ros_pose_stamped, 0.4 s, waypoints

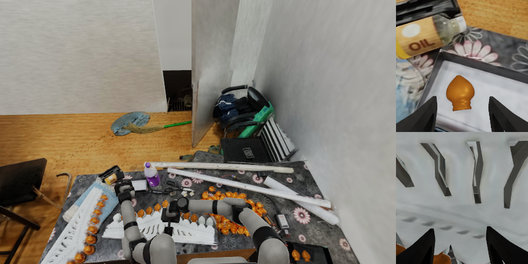R 327 195 66, 1 0 -100, 8 100 0, 47. L 550 521 85, 67 35 -65, 39 -92 -9, 47. Camera -60 74 1213, 69 -3 -73, -4 -100 1
right_pose: {position: {x: 0.3269, y: 0.1954, z: 0.0658}, orientation: {x: 0.042, y: 0.999, z: 0.002, w: 0.002}}
right_gripper: {position: 0.0474}
left_pose: {position: {x: 0.5495, y: 0.5206, z: 0.0854}, orientation: {x: -0.894, y: -0.164, z: -0.398, w: 0.121}}
left_gripper: {position: 0.0470}

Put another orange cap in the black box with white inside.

right_pose: {position: {x: 0.3263, y: 0.1926, z: 0.0628}, orientation: {x: 0.040, y: 0.999, z: -0.002, w: -0.002}}
right_gripper: {position: 0.0478}
left_pose: {position: {x: 0.5140, y: 0.5168, z: 0.0964}, orientation: {x: -0.929, y: -0.132, z: -0.330, w: 0.103}}
left_gripper: {position: 0.0476}
